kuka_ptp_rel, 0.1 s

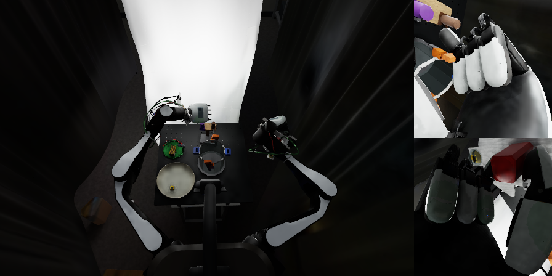R joints 9 -59 61 122 82 151, 451 -336 214, -4 -4 -100, -88 47 2, 26, tips 39 97 69, 43 48 76, 23 76 1, 39 72 -12, 53 71 -25. L joints -6 -82 101 126 -52 -14, 590 53 227, 6 0 -100, 15 -99 1, 33, tips 33 -103 77, 36 -47 83, 15 -76 10, 30 -76 -4, 44 -76 -15. Camera -127 35 1157, 54 -3 -84, -4 -100 1

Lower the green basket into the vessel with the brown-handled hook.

R: GRIP(0.0)
L: PTP_REL {A1 1.15, A2 -3.94, A3 3.43, A4 0.37, A5 2.19, A6 -2.13}
L: GRIP(40.0)
